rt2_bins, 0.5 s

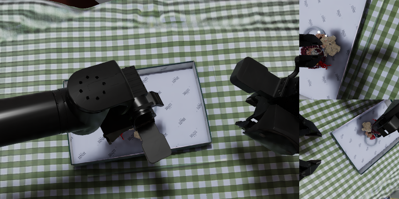R 349 -197 145, 17 30 -94, 87 -50 0, 50. L 373 49 58, 0 0 -100, -38 93 0, 23. Camera 158 27 904, 30 -2 -95, -6 -100 0

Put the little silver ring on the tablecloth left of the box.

0 128 128 128 128 128 128 134 128 128 120 128 128 128 204
